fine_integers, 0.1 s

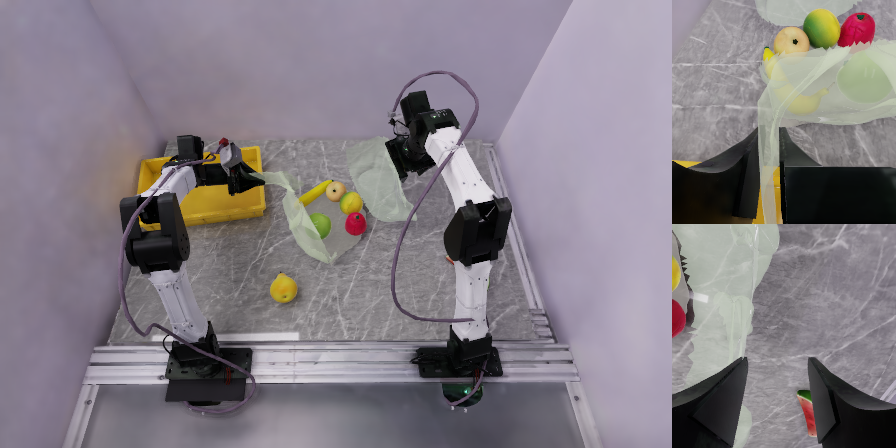R 461 -206 180, 40 4 -92, 36 -92 12, 49. L 462 208 152, 25 -95 -19, -97 -24 -8, 12. Camera -177 8 952, 52 -1 -85, -1 -100 1
46133,-20639,17967,29748,5988,6324,4867,46226,20773,15233,15202,-12708,13354,1219

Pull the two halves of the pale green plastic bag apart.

46285,-20844,18659,29818,5953,6661,6612,46036,21380,11283,15915,-12014,12456,4022
